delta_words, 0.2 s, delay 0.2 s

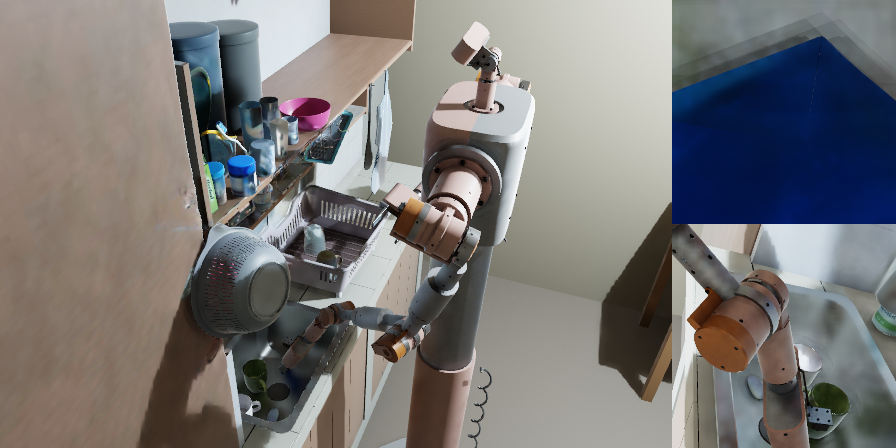R 148 994 1417, -60 23 -76, -78 -34 52, 78. L -145 1397 1280, -41 88 23, 50 1 86, 63. Camera 1452, 0 56 83, 100 0 0

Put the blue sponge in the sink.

R down 2 tipaway 0 open 1 L right 2 down 3 near 1 tipaway 0 close 24
